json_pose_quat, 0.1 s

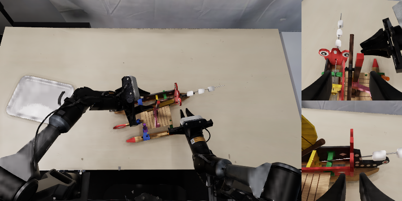R 253 -144 126, 90 19 -40, 21 -98 1, 16. L 260 -1 240, 19 -82 -54, -98 -20 -4, 42. Camera 7 2 933, 34 -2 -94, 0 -100 2
{"right": {"position": [0.253, -0.144, 0.126], "rotation": [0.054, -0.833, -0.088, -0.543], "gripper": 0.016}, "left": {"position": [0.260, -0.001, 0.240], "rotation": [0.288, 0.675, -0.561, 0.382], "gripper": 0.042}}

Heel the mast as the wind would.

{"left": {"position": [0.261, -0.007, 0.240], "rotation": [0.301, 0.673, -0.555, 0.385]}}
